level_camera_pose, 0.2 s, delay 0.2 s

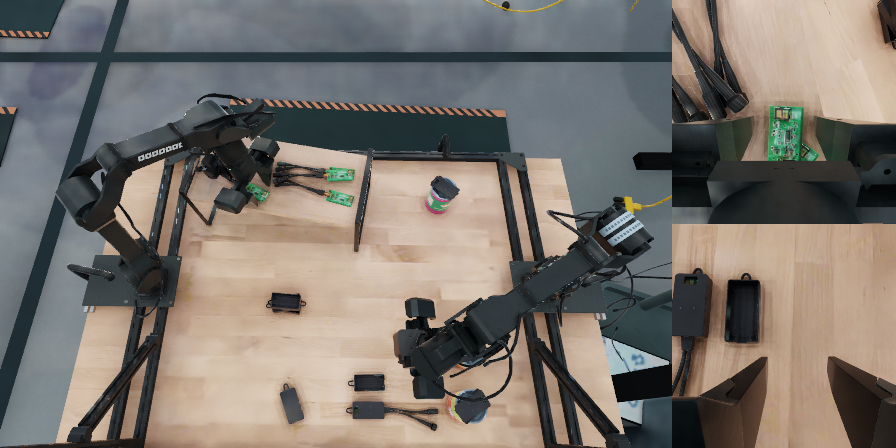R 147 920 136, -49 87 0, -3 -1 100, 33. L -163 869 481, 25 96 -12, -42 0 -91, 53. Camera 1027, 1 91 42, 100 -1 0
R537730284451587500497499600033 L459717370525596488458500409053

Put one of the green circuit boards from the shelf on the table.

R537730284451587500497499600032 L459718370525596488458500409013
